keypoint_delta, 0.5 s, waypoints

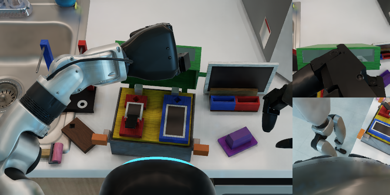R 207 609 364, -60 75 -28, -41 2 91, 26, tips -43 66 121, -38 99 115, -61 44 48. L 14 559 497, 6 84 54, 99 2 -13, 25, tips 39 67 123, 37 96 115, 60 45 48. Camera 757, -1 81 59, 100 2 0

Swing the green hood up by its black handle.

R499500500503501494499501504t500502500i500499500 L500494542479503497517504491t500500500
